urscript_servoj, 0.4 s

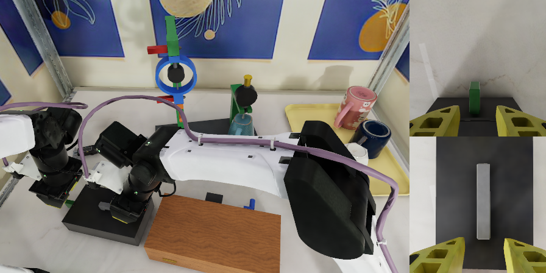R joints 65 126 104 -40 -7 -13, 207 188 83, 7 46 -88, 98 -17 -1, 31. L joints 1 81 50 -54 -14 -79, 238 350 70, 6 24 -97, 98 -17 2, 29. Camera -81 -9 606, 70 4 -71, 5 -100 -1
servoj([1.1398, 2.1990, 1.8125, -0.7015, -0.1266, -0.2189]) # right
rq_move(170) # right
servoj([0.0129, 1.4070, 0.8738, -0.9508, -0.2401, -1.3746]) # left
rq_move(175) # left

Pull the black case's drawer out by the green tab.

servoj([1.1520, 2.2416, 1.8176, -0.6188, -0.1236, -0.2100]) # right
rq_move(172) # right
servoj([0.0343, 1.4571, 0.8048, -0.8312, -0.2468, -1.3469]) # left
rq_move(179) # left
